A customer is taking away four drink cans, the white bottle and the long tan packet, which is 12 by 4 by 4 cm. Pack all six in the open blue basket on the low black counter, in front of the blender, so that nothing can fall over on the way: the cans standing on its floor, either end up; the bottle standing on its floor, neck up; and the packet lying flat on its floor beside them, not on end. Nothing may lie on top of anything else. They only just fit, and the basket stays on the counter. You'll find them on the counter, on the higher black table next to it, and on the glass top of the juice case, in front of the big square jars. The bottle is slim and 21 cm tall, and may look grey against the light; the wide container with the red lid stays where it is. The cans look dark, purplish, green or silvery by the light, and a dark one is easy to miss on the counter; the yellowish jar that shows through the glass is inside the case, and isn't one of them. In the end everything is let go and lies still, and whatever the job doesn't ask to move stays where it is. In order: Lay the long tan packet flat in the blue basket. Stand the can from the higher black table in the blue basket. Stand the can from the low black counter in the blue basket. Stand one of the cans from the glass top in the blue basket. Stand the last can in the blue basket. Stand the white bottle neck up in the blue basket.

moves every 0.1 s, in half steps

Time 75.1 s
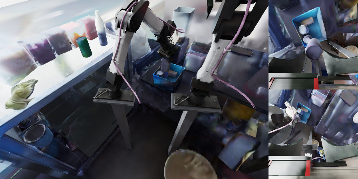C548 R589560413509586551598501480070 L547638442538589524557498418064

L552482520506514489490
L549478520506512489490
L549478517507512487490
L549480517507510487490
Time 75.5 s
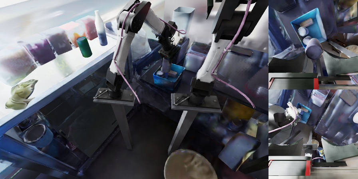C548 R589560413509586551598501480070 L550640443539589523554498416064

L549484517506510489490
L545482515505510490490
L541478517505508490490
L538472517505506487490
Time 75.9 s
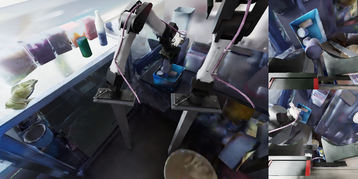C548 R589560413509586551598501480070 L551641443539589522552499415064

L536470515505506487490
L536470515505506487490
L536470515505504487490
L529474514505504490490
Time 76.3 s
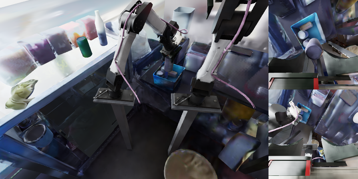C548 R589560413509586551598501480070 L554639444542588523551498414064

L520484506503502494490
L508496500
hold
hold
